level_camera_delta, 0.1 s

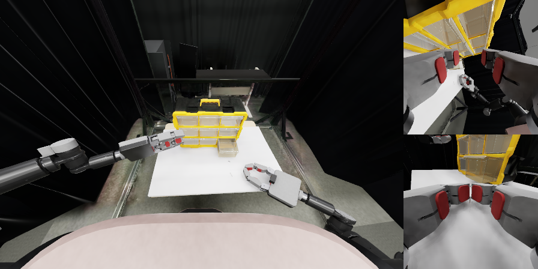R 257 645 298, -78 20 59, 60 -4 80, 5. L -102 452 380, 89 9 44, 21 -95 -24, 61. Base. Camera 675, 0 75 66, 100 0 0

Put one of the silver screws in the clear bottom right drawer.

R501500500499499495499 L500500500500500500499 B500500500
